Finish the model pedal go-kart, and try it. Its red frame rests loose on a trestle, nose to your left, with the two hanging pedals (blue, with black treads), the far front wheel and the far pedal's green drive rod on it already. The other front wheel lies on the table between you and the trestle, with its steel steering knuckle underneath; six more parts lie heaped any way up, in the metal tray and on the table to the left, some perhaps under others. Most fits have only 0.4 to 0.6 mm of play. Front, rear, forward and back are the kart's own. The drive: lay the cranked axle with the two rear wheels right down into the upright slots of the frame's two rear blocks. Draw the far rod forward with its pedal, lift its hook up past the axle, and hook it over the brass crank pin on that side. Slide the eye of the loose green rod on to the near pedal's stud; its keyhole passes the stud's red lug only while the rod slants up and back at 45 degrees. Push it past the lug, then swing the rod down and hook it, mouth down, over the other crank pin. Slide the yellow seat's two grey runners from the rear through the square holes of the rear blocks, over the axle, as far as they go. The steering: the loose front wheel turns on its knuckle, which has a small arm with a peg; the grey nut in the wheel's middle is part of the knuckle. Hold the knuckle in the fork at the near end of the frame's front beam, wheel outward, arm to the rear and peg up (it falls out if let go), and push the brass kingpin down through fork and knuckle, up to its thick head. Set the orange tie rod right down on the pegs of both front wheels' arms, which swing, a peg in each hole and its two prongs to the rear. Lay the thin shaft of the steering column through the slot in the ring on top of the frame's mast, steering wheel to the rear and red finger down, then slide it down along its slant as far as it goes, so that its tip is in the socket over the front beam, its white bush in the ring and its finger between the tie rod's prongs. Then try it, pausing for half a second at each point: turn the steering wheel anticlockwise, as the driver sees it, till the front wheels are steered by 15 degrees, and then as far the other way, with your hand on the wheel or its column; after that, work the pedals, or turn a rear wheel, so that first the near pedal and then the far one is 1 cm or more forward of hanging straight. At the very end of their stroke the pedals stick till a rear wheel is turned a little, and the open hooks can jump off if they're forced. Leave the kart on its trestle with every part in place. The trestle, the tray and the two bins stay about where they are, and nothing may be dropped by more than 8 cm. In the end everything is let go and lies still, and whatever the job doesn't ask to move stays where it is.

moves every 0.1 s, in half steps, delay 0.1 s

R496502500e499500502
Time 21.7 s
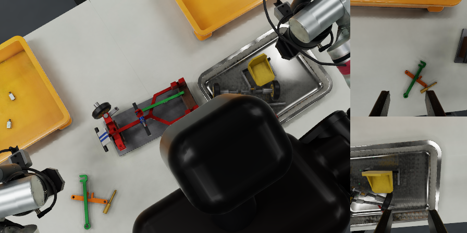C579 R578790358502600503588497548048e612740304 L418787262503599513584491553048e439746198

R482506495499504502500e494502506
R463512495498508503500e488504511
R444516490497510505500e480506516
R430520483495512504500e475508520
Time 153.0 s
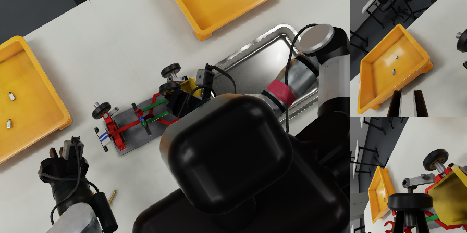C579 R491788311431561539569572509014e578731332 L422786286457552574583555509016e420720192

R466582316524408485490e427532477
R486552379517438492490e452518483
R497520450507474497490e478506493
R498504492
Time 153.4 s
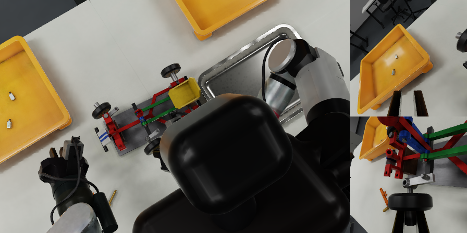C579 R487799285424563512561564547014e567736329 L422786286457552574583555509016e420720192

hold
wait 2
R482510491501500503490e486512489
R443528470503500509490e454534461
R411536450505500515490e430546438
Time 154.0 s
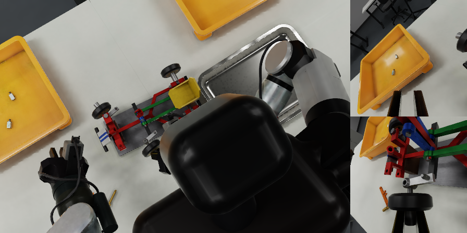C579 R481802284422561514559565548014e563739326 L422786286457552574583555509016e420720192

R423526450501500513490e440538442
R464510472500500507490e472518470
R493502493
hold
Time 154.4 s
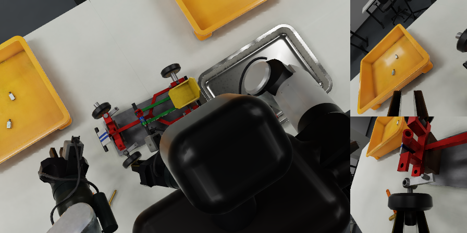C579 R472805277418556514555568549014e555744319 L422786286457552574583555509016e420720192

hold
hold
L502506494497502498500e499498497
L508528481488506497500e503496492
L514554459476510494500e504494486
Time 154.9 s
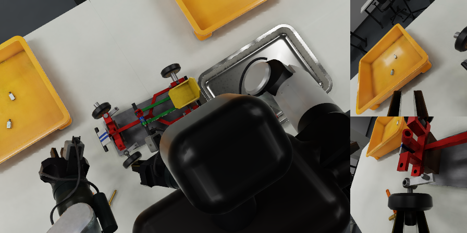C579 R472805277418556514555568549014e555744318 L423788284460555573584554506016e420720191

L523576439465514487500e507490478
L532584421461518482500e506486473
L543584408462520478500e508484469
L551578402464522474500e509482468
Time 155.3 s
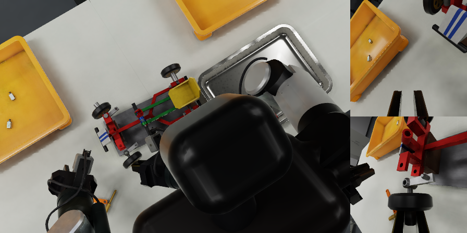C579 R472805277418556514555568549014e555744318 L431805270477577560589541481016e421718187

L556564403469522470500e509480468
L555548407477518469500e508476469
L551532418485514471500e509476472
L543518430491512473500e507478474
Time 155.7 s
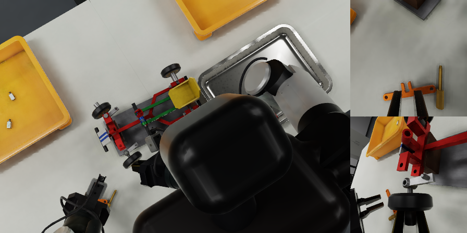C579 R472805277418556514555568549014e555744318 L443815252503588547591517462016e423714181

L534506448496508476500e507478478
L521500461499504483500e506482483
L513496473502500489500e504486486
L504498483502500494500e503490492
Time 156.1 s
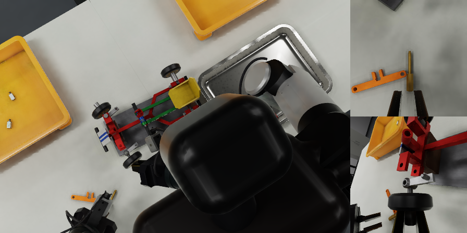C579 R472805277418556514555568549014e555744318 L449816244517587547591504459016e424711177

L501500491e499494497
L497500498
hold
hold
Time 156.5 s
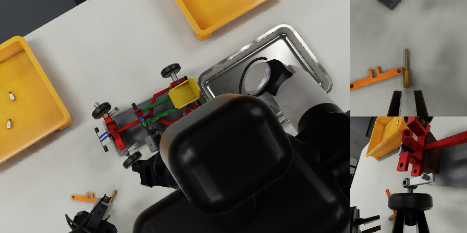C579 R472805277418556514555568549014e555744318 L449816243518586547591503458016e424710177

hold
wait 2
L501510506498498499510
L502520511499498497510
L504524517499500497506
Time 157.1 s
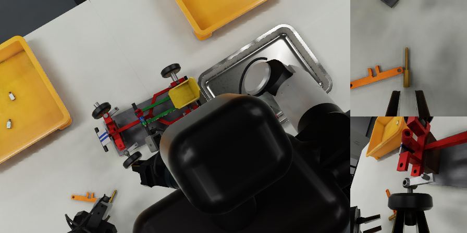C579 R472805277418556514555568549014e555744318 L449818244519587546591502459024e424711178

L504522517
L504512512
L505512510
L505516510
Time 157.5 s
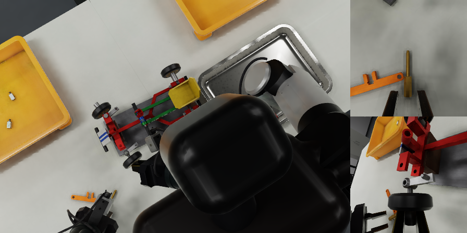C579 R472805277418556514555568549014e555744318 L450821246519587546591502459025e424715180

L505518510
L505514508
L505512508
L505510508
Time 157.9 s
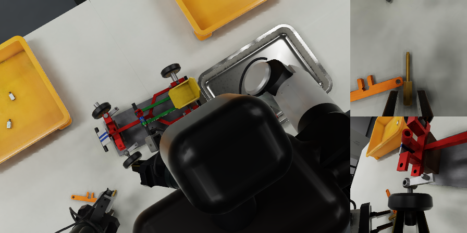C579 R472805277418556514555568549014e555744318 L450824247519587546591502459025e425717181

L504506505501500498475
L500500500500500500475
L500500500500500500487
L498502499499500502489
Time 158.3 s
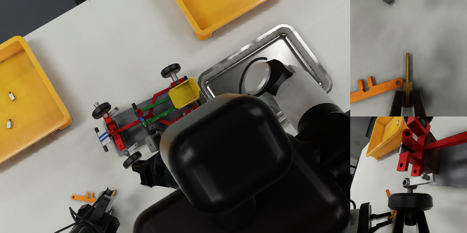C579 R472805277418556514555568549014e555744318 L450824247520586546591502459011e424717181

L500498500500500500489
L502496501500500500489
L500500500500500500517
L502500501500500500517
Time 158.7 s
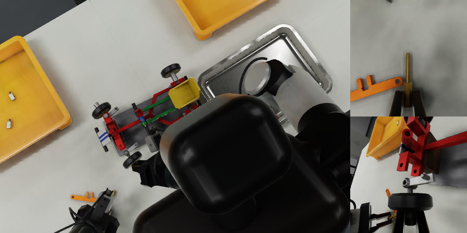C579 R472805277418556514555568549014e555744318 L450823247519587546591502459013e424717181

L502500501500500500514
hold
hold
hold
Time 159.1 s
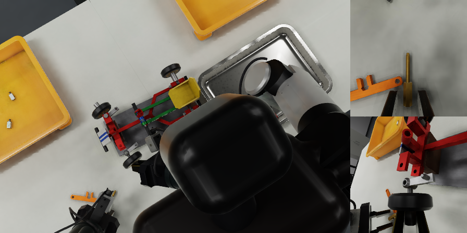C579 R472805277418556514555568549014e555744318 L450824247519587546591502459027e424717181

L498488496
L497478491
L493474486
L494474484501500498500
L493474486
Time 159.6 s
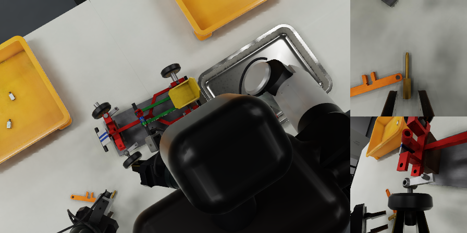C579 R472805277418556514555568549014e555744318 L450819245520586547591501459027e424713179

L493476486
L495484492
L499496494
L499500497
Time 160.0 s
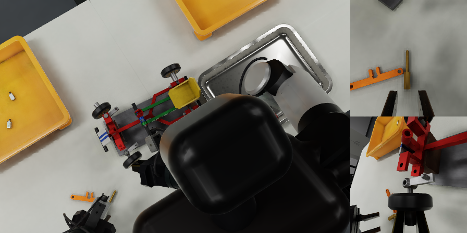C579 R472805277418556514555568549014e555744318 L449816244520586547591501459027e423709178

hold
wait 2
L500510504
L499522509498500499500
L502526511
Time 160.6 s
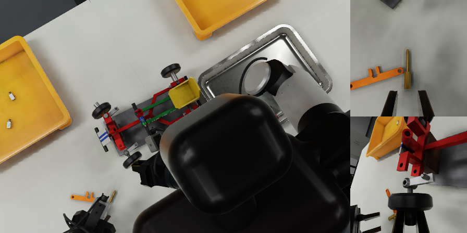C579 R472805277418556514555568549014e555744318 L449818244520586546591501459027e423710179

L502520511
L505518510498502499500
L506518509
L505516510
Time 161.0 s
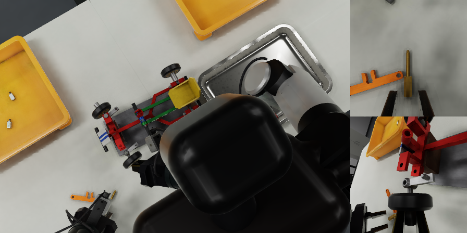C579 R472805277418556514555568549014e555744318 L449821246521587545591500458027e423714181

L504512505
L502508504
L502506504
L502506504500500500495
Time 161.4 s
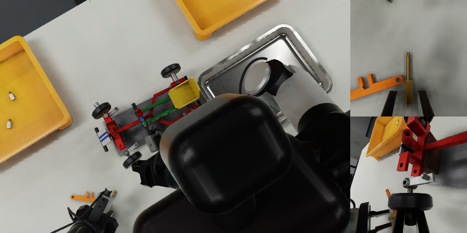C579 R472805277418556514555568549014e555744318 L450823247521587545591500458027e423716183

L502508504500500500495
L502506501500500500474
L502502501500500500477
L501502498500500500489
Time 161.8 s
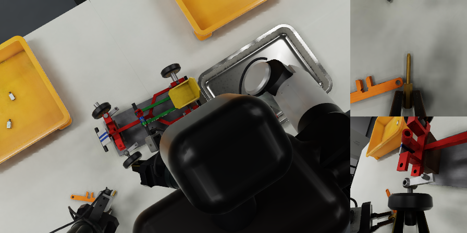C579 R472805277418556514555568549014e555744318 L450824247521587545591500458012e423717183

L500502500500500500489
L500502500499500502489
hold
hold
L501490498
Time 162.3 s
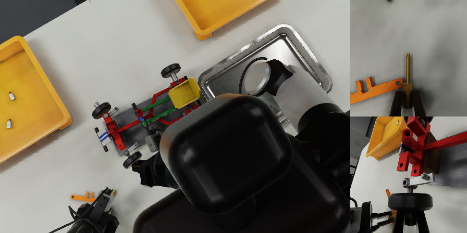C579 R472805277418556514555568549014e555744318 L450824248520587545591500458012e423717182

L501476498
L498468499
L498470499
L498478499
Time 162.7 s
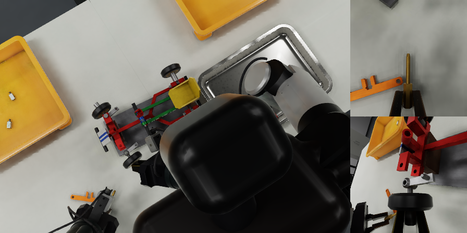C579 R472805277418556514555568549014e555744318 L450819247520587545591500458012e423714182

L500488500
L497496501
hold
hold
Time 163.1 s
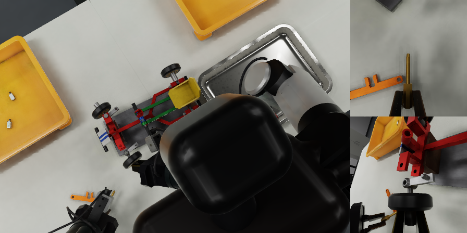C579 R472805277418556514555568549014e555744318 L450818247520587545591500458012e422713181

L494500506500498500490e498500503
L480502516497488498490e497504508
L460504532492474497490e496512514
L444502550489462498490e495518518
L434498565489452495490e495524526
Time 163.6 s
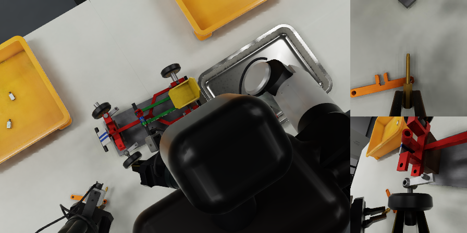C579 R472805277418556514555568549014e555744318 L443819252514589542597496475012e421715184

L432492572488444490490e493528533
L434484579485436486490e493528541
L445472586484432480490e491530547
L460460591486430474490e492530552
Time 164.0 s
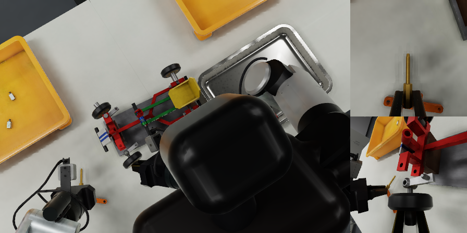C579 R472805277418556514555568549014e555744318 L430817265506594535596485522012e420720192

L477446590486430467490e492526557
L497434589485434461490e491522561
L514420588485440457490e494518565
L534408584483448453490e495516566
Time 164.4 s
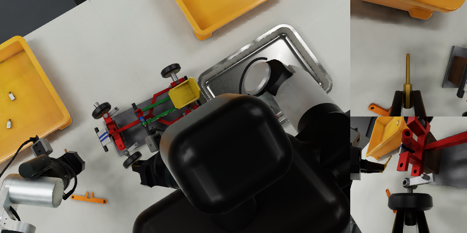C579 R472805277418556514555568549014e555744318 L429805281517595527567468568012e419724203

L546398575481456452490e495512566
L555390566483464453490e496506564
L555388555483474456490e498502558
L554392542486482460490e498500554
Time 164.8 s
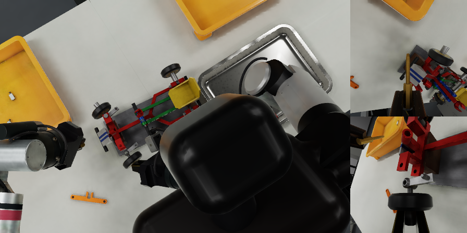C579 R472805277418556514555568549014e555744318 L440784293543588521532464587012e418726215

L549400532487488465490e500498548
L539416521489494474490e501496539
L527436513491498480490e500496529
L516462508496500488490e501498517
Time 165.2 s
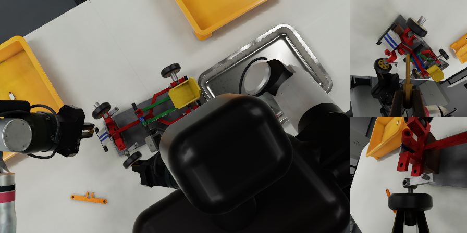C579 R472805277418556514555568549014e555744318 L448767297559579516520467592012e418726223

L507484504e500500507
L502496501
hold
hold
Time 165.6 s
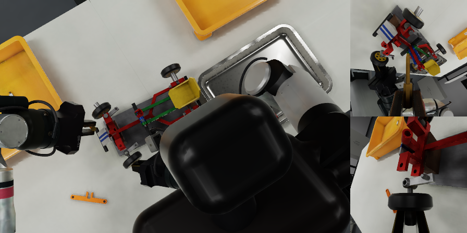C579 R472805277418556514555568549014e555744318 L449765298560578516519467592012e420728224

hold
L514522493489488484490e512522496
L548572474464464446490e543566485
L575612454439444418490e572598470
L568598454446452429490e567582470
L535544475476478468490e535538482
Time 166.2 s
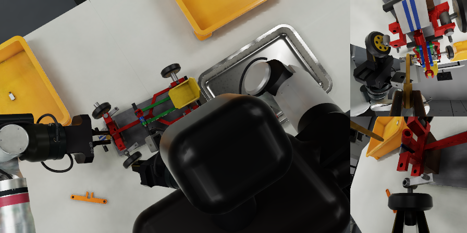C579 R472805277418556514555568549014e555744318 L460782291584551517481498598012e427738221

L508508495495494492490
hold
hold
hold
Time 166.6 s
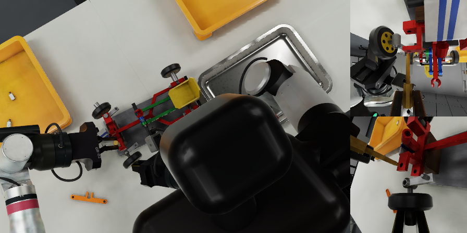C579 R472805277418556514555568549014e555744318 L461783290586548519478501598012e430741219

hold
R497500505
R495500508 L502502501501500503490
R493498510
R492498512e519510496 L503500502
R493498510e524512492 L503502502501500503490
R496502509 Le492492495
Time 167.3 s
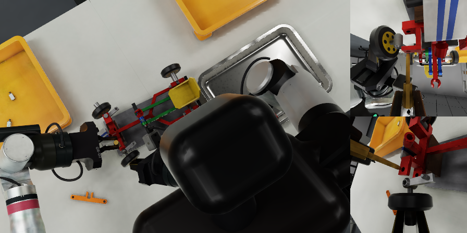C579 R470804279418556514555568549014e556744318 L461783291585549519478500598012e430741219

R496502507 Le491490496
R496500507
R496500507
R496500507e510506495
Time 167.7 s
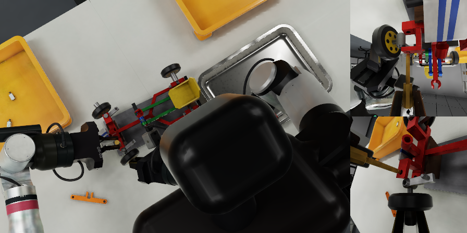C579 R470805279418556514555568549014e558745318 L462783291585549519478500598012e429740219

R496500509e512506496
R500500504
R497500505
R497500505
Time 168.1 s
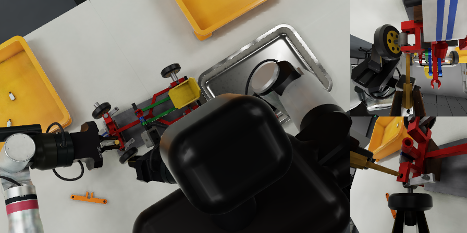C579 R469805280418556514555568549014e559745318 L462783291585550519478500598012e429740219

R497500505
R496500507
R496500507
R496500507
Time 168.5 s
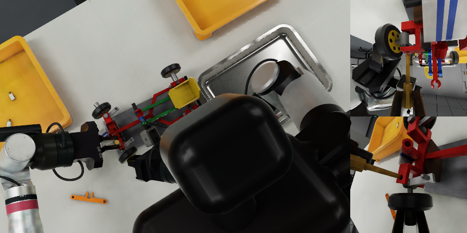C579 R469805281418556514555568549014e559745318 L462783291585550519478500598012e429740219

R496500507
R496500507
R500500504e507504497 Le492492497
R501500503e508504495 Le492492497
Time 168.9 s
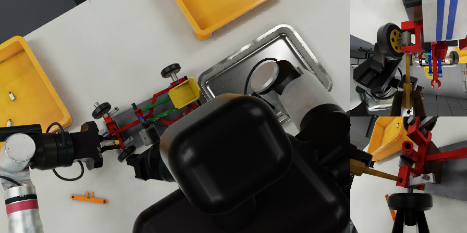C579 R468805282418556514555568549014e559745318 L462783291585549519478500598012e429740219

hold
hold
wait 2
L500502500
L501506498
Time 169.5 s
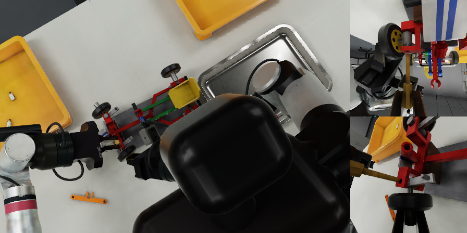C579 R468805282418556514555568549014e560746318 L462783291585550519478500598012e428739219

L500508500
L500510500
L500506500
L500504500
